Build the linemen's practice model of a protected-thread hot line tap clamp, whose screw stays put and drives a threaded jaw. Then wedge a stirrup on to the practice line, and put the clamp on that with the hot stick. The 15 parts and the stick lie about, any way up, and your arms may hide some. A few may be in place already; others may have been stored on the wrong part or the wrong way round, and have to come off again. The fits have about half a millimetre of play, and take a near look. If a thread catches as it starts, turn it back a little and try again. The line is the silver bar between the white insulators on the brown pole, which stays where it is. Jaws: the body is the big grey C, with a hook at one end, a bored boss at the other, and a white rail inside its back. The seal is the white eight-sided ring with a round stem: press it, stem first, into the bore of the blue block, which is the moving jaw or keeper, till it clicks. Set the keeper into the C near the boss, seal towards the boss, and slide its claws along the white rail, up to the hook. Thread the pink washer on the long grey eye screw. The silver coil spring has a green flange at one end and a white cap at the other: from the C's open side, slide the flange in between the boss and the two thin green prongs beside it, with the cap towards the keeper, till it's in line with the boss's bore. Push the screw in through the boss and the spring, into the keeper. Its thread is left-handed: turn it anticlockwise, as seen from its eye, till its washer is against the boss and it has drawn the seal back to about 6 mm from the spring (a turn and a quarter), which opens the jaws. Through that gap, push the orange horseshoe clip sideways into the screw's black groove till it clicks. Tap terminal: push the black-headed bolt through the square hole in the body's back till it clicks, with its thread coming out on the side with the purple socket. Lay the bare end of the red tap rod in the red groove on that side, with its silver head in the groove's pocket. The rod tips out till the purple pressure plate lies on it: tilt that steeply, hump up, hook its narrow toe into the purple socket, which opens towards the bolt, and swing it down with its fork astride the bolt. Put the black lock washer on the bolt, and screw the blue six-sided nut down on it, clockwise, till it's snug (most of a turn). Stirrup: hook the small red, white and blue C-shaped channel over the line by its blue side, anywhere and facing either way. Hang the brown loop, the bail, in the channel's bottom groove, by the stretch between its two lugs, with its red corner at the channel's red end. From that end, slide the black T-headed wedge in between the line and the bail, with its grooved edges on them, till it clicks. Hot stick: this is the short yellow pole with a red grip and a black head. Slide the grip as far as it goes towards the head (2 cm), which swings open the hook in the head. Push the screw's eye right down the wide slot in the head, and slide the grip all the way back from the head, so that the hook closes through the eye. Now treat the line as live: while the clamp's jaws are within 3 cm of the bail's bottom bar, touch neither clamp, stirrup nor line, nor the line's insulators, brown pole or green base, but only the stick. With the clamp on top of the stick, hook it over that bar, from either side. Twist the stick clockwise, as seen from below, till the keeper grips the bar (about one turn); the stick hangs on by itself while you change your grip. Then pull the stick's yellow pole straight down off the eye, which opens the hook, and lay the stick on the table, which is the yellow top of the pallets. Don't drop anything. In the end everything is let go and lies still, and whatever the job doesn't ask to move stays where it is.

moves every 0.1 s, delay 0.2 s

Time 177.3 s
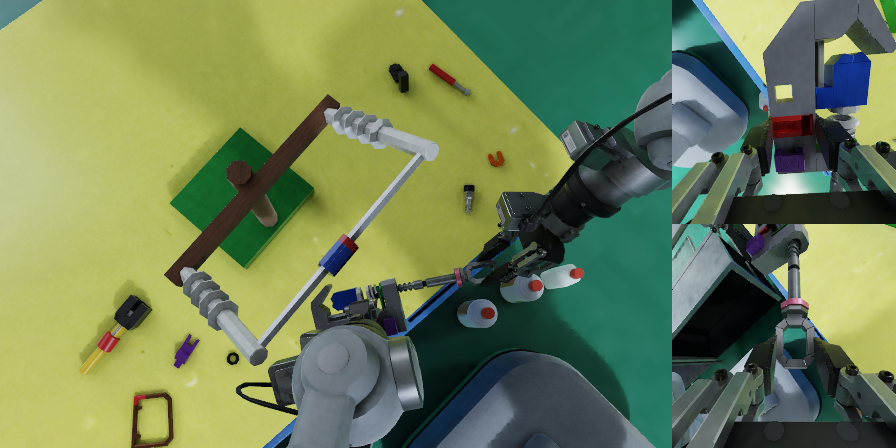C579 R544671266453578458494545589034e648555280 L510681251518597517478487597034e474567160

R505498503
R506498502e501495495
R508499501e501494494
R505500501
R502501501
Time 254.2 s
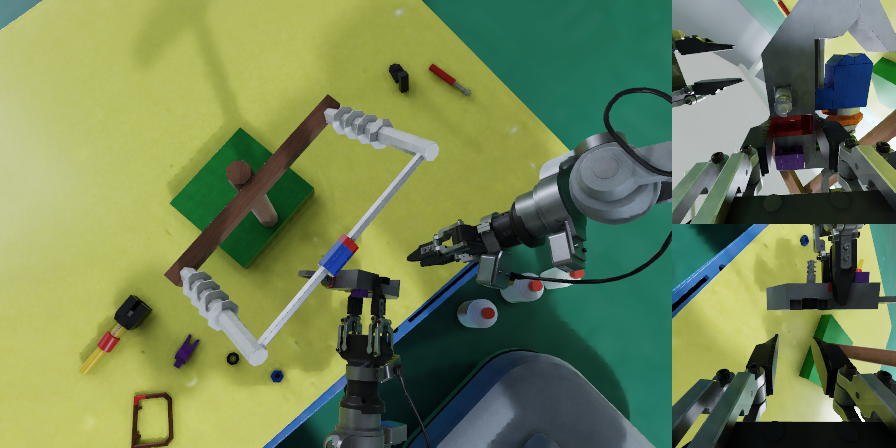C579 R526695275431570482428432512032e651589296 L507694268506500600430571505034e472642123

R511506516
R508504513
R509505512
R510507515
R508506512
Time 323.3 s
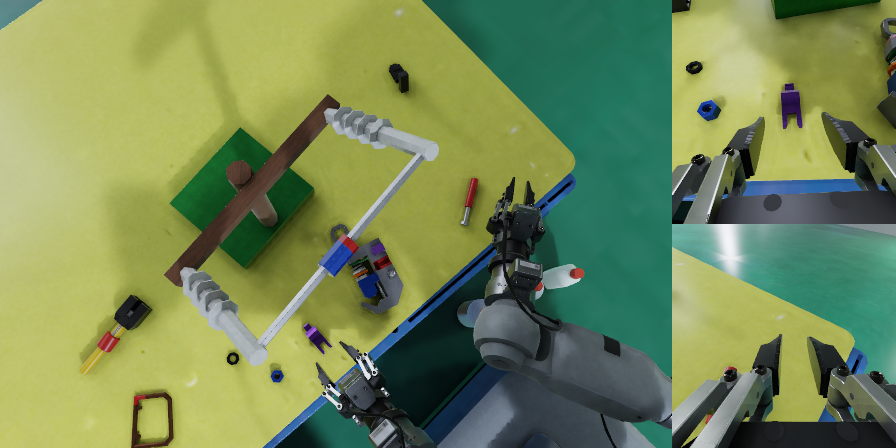C579 R581717315530536588595486474025e643694211 L491729237450567555574500567052e466635146

R558479528514499474500e541487513
R558473529515497471500e545483515
R555467529516496468500e549478517
R549460527517495466500e549473519
R541455526518493463500e549468521
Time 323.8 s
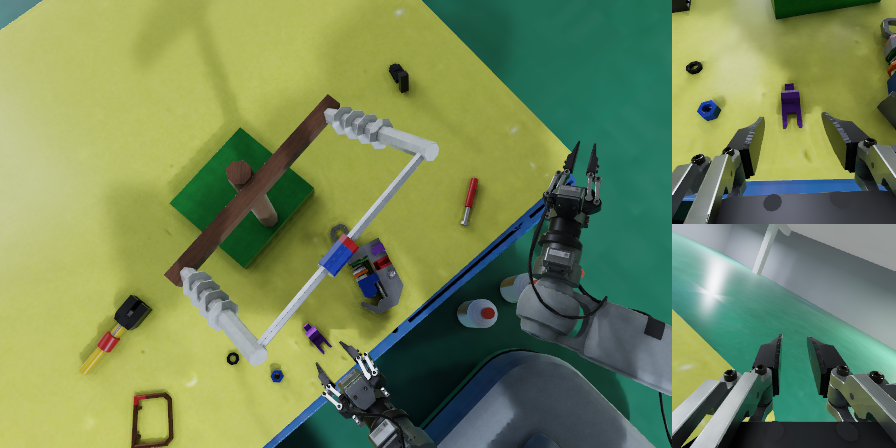C579 R608705329533497594582453469025e664687218 L491729237450567555574500567052e466635146

R532453523518492461500e549462524
R521453520519491460500e546457527
R508454517520489458500e542452530
R497459514520488457500e537447532
R487466510520486456500e532443535
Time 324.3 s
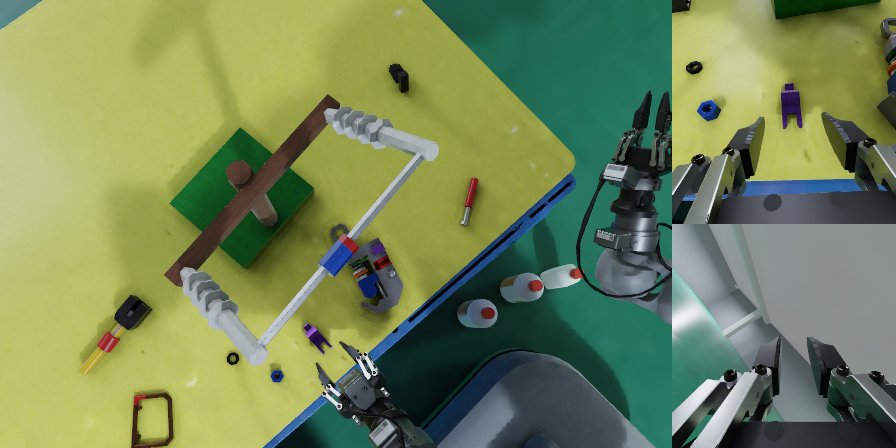C579 R623680341499451587542421456025e688668230 L491729237450567555574500567052e466635146

R477474505521485456500e525440537
R472484502521484456500e516439540
R467495498521482457500e508438542
R466505495522480458500e498439544
R465514492522479460500e489442545
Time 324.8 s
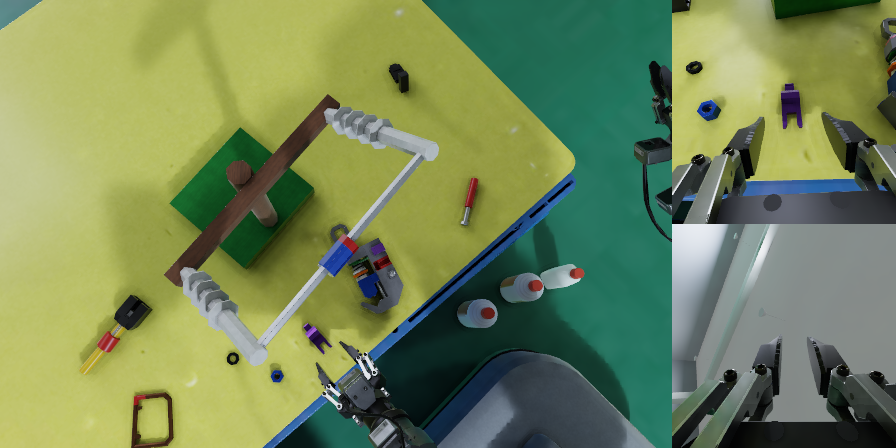C579 R610666343434450555495429430025e700639249 L491729237450567555574500567052e466635146

R467522491522478461500e481444545
R469528489522476463500e473449544
R472533489522474466500e464454544
R475537489522473469500e457460543
R478539489521473471500e453466538
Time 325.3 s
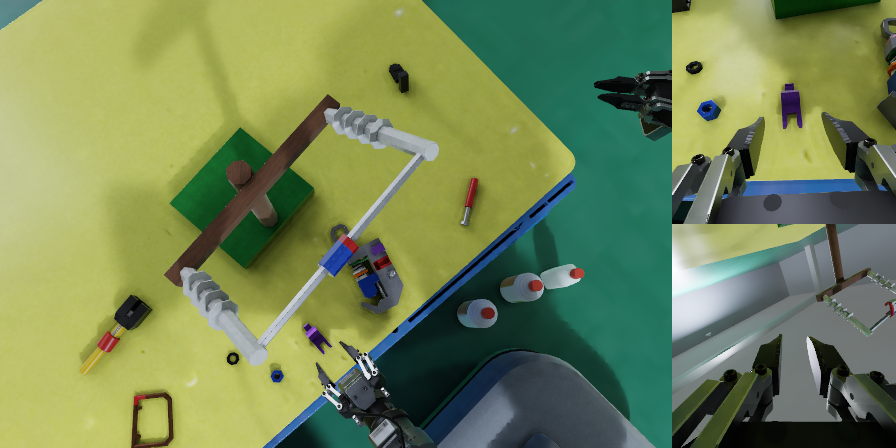C579 R592677336400500506494471404025e692610272 L491729237450567555574500567052e466635146

R480539489520472473500e449472535
R480538489519471476500e446479532
R480537491517472480500e443486528
R481537490515472482500e443492524
R482536489514472484500e443497520
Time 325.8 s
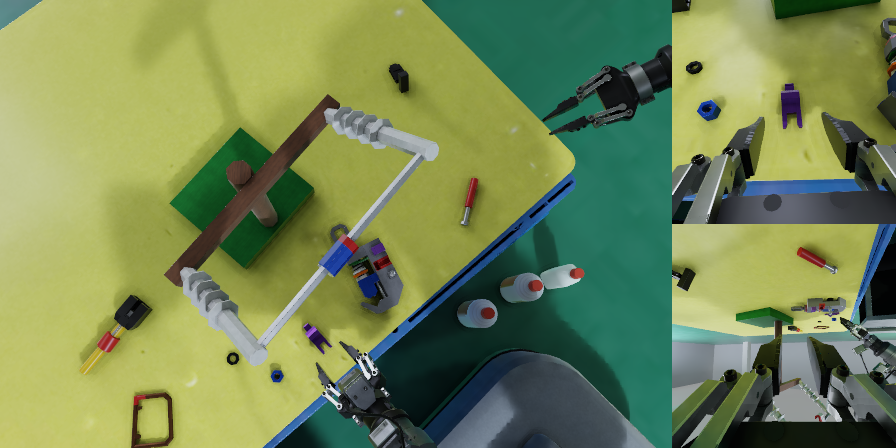C579 R581697329421552467539501408025e667595291 L491729237450567555574500567052e466635146

R479532489512473487500e445500516
R480531489511475489500e448504512
R480529489510476491500e452506508
R481526488508478492500e456508506
R481523489506481494500e460509503
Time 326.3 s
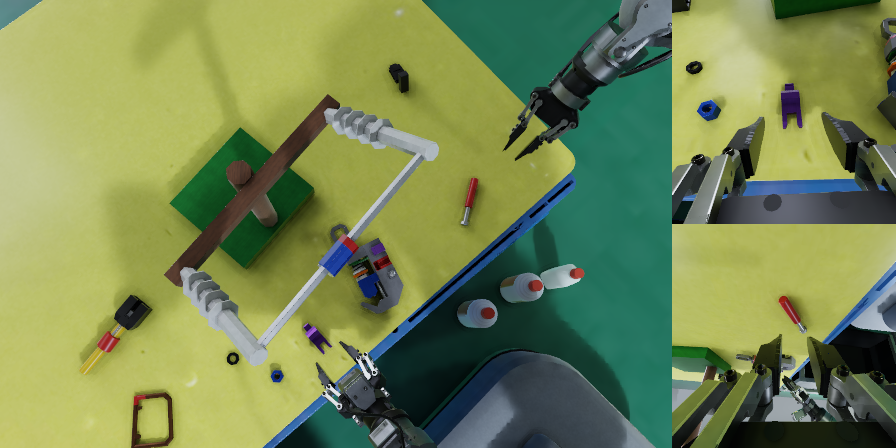C579 R572715323459578452579504439025e639594299 L491729237450567555574500567052e466635146

R483520489505483495500e466509501
R486517491505486496500e472508500
R487513492503489498500e478506499
R492509494502492498500e484505499
R495506498502496498500e490503499
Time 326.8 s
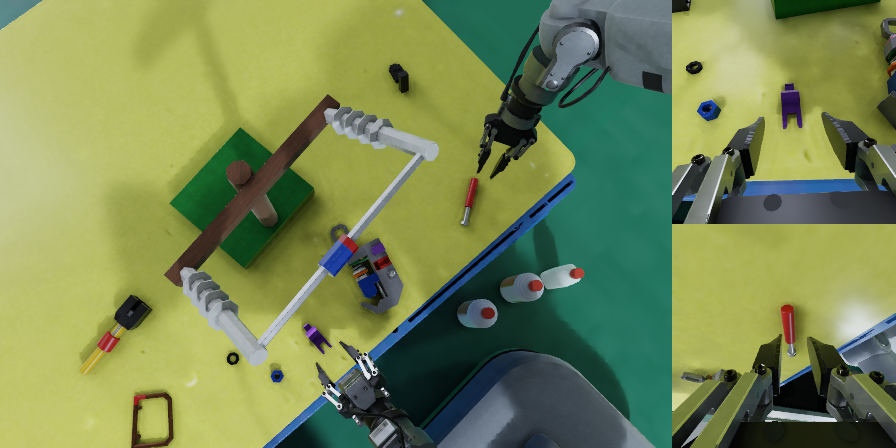C579 R564726317482585451594501466025e622598301 L491729237450567555574500567052e466635146

R497501500e496501500
hold
hold
hold
hold
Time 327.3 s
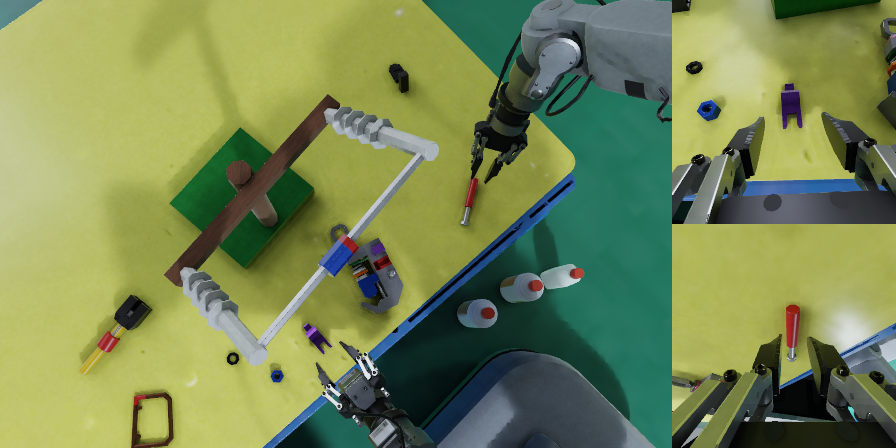C579 R562728316486587452596500471025e618599301 L491729237450567555574500567052e466635146

R500500501500499500519
R500500501500500500519
R500500501500500500513e508506501
Re508506501
hold
hold
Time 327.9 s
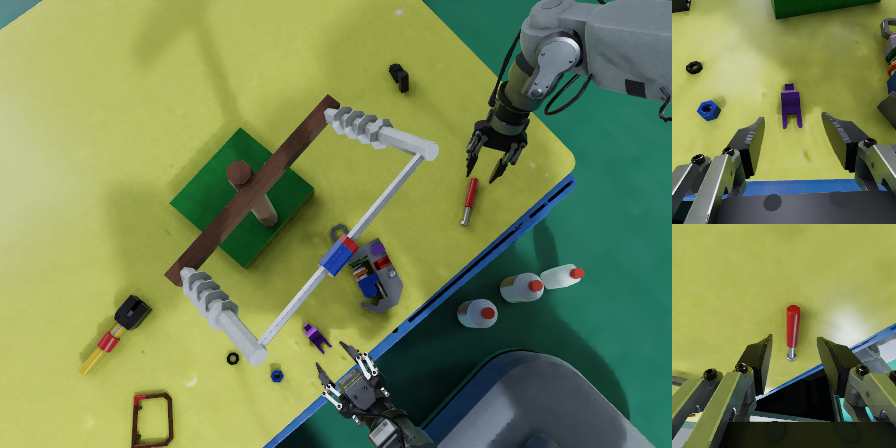C579 R562727316486587452596500472043e619600301 L491729237450567555574500567052e466635146

R502501501
hold
hold
hold
hold
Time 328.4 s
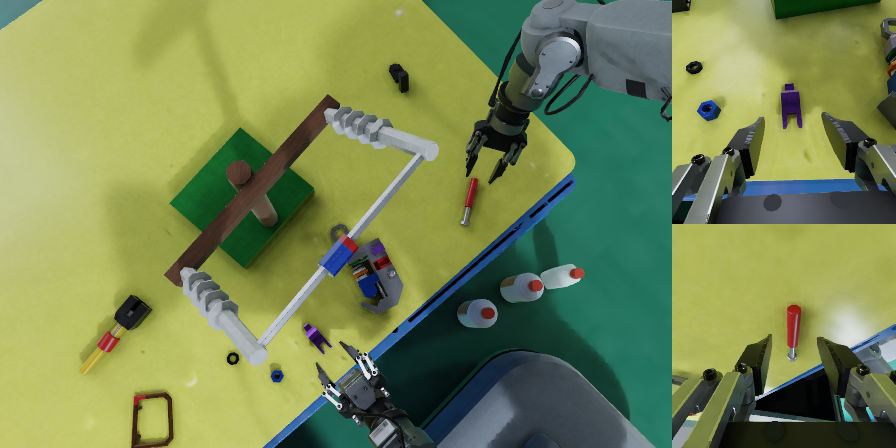C579 R562728316486587452596500472043e620601301 L491729237450567555574500567052e466636146

R499504497500500500487 L498502502500500500487
R499507495500499500487 L496505505500500500487
R499510493499499500490 L494507506500500501491
R497510492e509515502 L495507507
R497507495e513514502 L497505504
R495504495 L498504503
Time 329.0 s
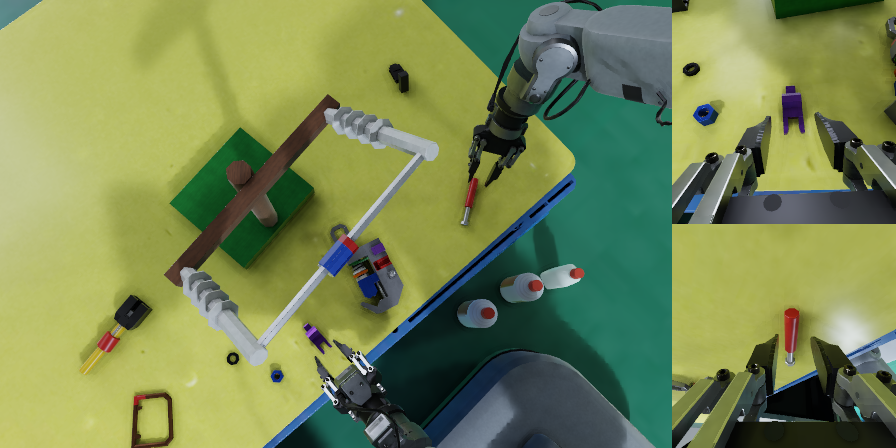C579 R562731315487587452596499473031e620602301 L489731239450567555574500567039e467636147

R496505495 L498505504
R497506495 L497505505
R498504495e508509500 L498503503
R497504495e509510500 L498504502
R496505495 L498505503
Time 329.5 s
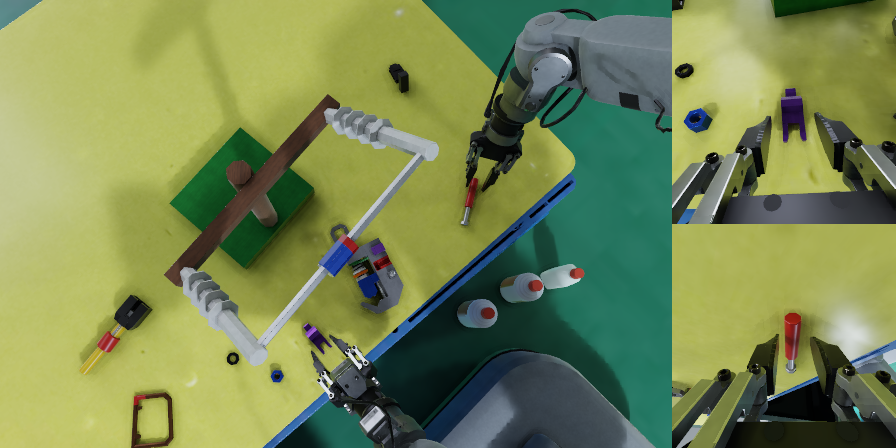C579 R562734313487587452596499472031e623607301 L487733241450567555574501567039e467637148

R497505495 L498505504
R498503497 L499502503
R498500498
R498500498
R498500499
